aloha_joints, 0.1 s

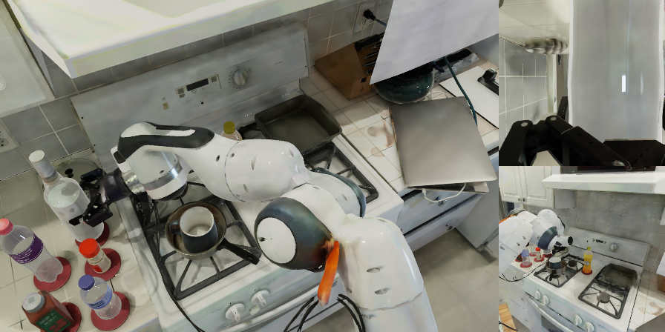R joints 12 53 33 -81 68 136 -120, 567 610 142, -15 94 -31, -99 -16 0, 81. Camera -4 260 959, 60 -11 -79, -18 -98 0
[0.204, 0.919, 0.576, -1.418, 1.192, 2.378, -2.102, 0.95]

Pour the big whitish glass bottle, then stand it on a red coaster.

[0.203, 0.925, 0.576, -1.412, 1.192, 2.378, -2.105, 0.48]
